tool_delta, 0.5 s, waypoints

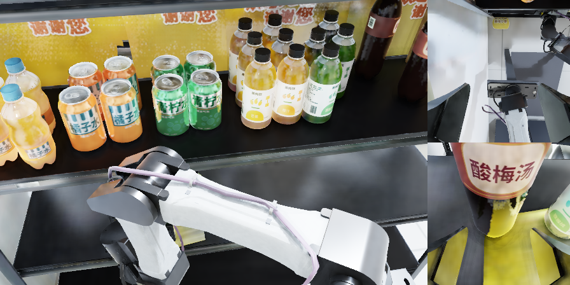R -159 729 510, -9 20 98, 99 -6 10, 80. L -359 175 300, -9 89 45, 98 0 18, 87. Camera 486, 0 69 73, 100 0 0

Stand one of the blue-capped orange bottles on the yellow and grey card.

R532484439502503505499 L500500500
